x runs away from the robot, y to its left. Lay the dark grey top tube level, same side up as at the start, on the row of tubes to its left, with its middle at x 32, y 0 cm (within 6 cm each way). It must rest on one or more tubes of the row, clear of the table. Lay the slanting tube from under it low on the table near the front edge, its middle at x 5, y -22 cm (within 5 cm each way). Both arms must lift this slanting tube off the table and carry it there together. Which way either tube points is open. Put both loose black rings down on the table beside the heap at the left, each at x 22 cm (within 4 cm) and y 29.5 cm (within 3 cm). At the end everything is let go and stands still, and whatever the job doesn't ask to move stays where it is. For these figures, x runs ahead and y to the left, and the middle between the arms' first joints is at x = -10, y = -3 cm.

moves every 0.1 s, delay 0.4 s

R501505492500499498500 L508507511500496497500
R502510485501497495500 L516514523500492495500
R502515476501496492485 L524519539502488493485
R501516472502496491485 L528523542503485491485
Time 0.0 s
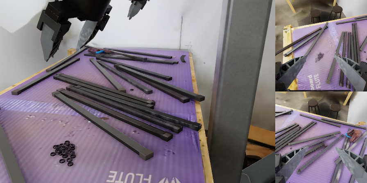C521 R487527515445583497490497599082e578422537 L464531364452585522542500591083e544428314

R501517468501494491478 L529524546503484489478
R501518467501494490484 L528524545502483489485
R501518468502494489477 L526523545503482489477
R499517466502493489484 L528524544503482489484
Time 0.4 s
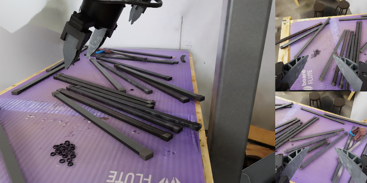C521 R489532509453588497486495599072e576427535 L470537372456589514528499596073e547437319

R499517466501493489478 L526523543502481489477
R499517466501494489484 L527523543502481488484
R500518467502494489492 L526523543502481489492
R500518466502494489500 L526524542502482489500
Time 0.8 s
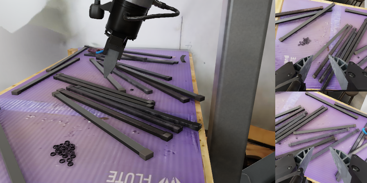C521 R492540498469595497476495597043e569436530 L482548389468595506502494600044e551452334

R500516468501494490500e466510480 L527524543502483489500
R499515469501495492500e466505482 L526523542501483490500
R496511479502496494500 L526524541501485491500
R498509481501497495500 L526525540502487491500
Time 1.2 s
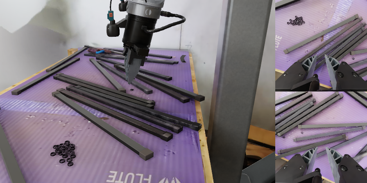C521 R493548486487599499467497594024e560444522 L494558405483599500473495596025e554462353

R499505488 L521523532501493495500
R500501494e488494501 L515520525
Re490492505 L508511513
R497499505 L503502505
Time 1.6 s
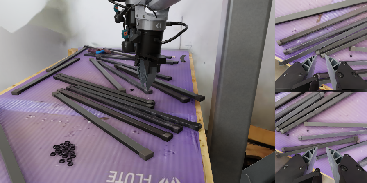C521 R494554476499600500461499592024e549447515 L505568421497600499452499587025e554465370

R498500502 L498500500
L499500500
hold
hold
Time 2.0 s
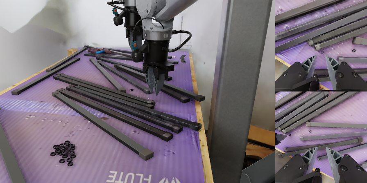C521 R494555473500600500460500592024e546447513 L510574429500600500448500586025e553466379

hold
L499499502503492497500
L498499503505484495500
L498500502505480494500
L501500502505481494500
L501500502505481494500
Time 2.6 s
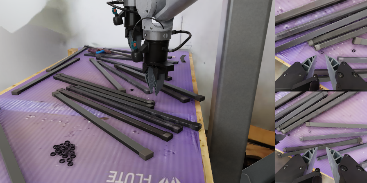C521 R494555474500600500460500592024e545446513 L510574429501600501446500584025e553466380

L500501503506481494500
L499501502504489497500
L501501500501497499500
L502500501
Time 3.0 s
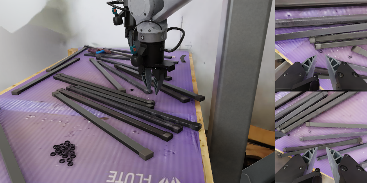C521 R494555474500600500460500592024e545446513 L509574430508599509426499567025e553465381

hold
hold
hold
hold
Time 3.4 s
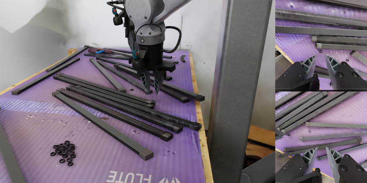C521 R494555474500600500460500592024e545446513 L509574431510599514418500557025e554465381

L500501501
L500503500
L500504500
L499504500
L499504500
L499504500
L500504500
L499503500
L499504500
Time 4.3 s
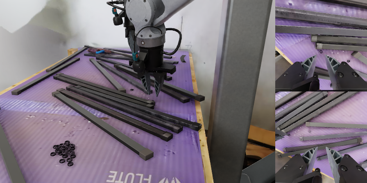C521 R494555474500600500460500592024e545446513 L509576431510598515418500557025e553465382

L498504500
L499504500
L499504499
L499503499
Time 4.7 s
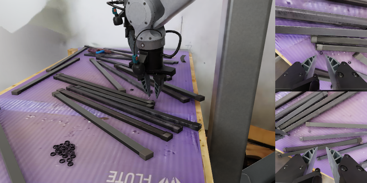C521 R494555474500600500460500592024e545446513 L509577430510598515418500557025e552465382

L499502499
L499503499
L499503500
hold
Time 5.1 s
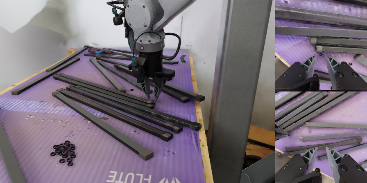C521 R494555474500600500460500592024e545446513 L509579430510598515418500557025e551465383

hold
L500501500
hold
L500501500
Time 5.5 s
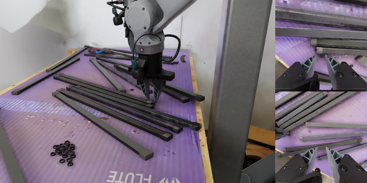C521 R494555474500600500460500592024e545446513 L509580430510598515418500557025e550465383

L499501501
L499501501
L500501500
L500501500
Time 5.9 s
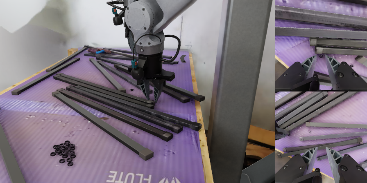C521 R494555474500600500460500592024e545446513 L509580430510598515418500557025e550465383

L500502500
L500500500
hold
hold
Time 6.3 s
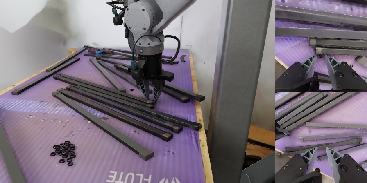C521 R494555474500600500460500592024e545446513 L508580430510598515418500557025e549465384

hold
hold
L498500498
L497501497
